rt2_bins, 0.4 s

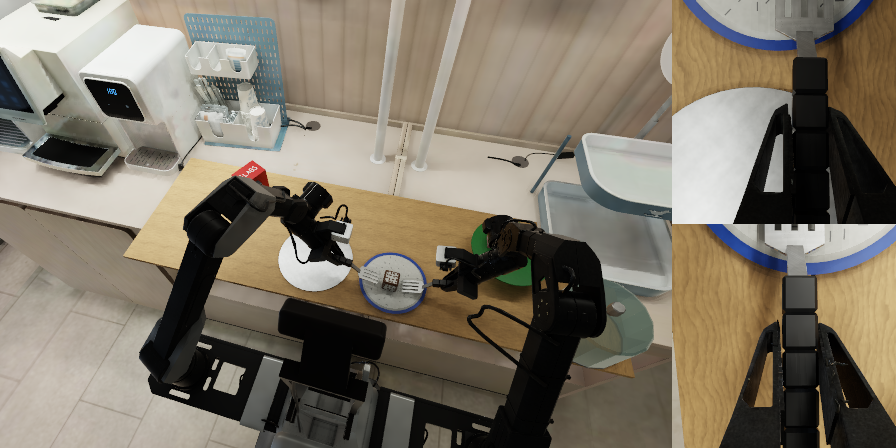R 344 -205 110, -2 47 -88, 100 1 -2, 16. L 337 66 123, -1 -60 -80, -100 2 0, 16. Camera -95 -41 904, 56 15 -82, 26 -97 0

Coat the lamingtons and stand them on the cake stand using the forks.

0 120 134 123 128 128 114 255 135 120 127 127 128 114 255
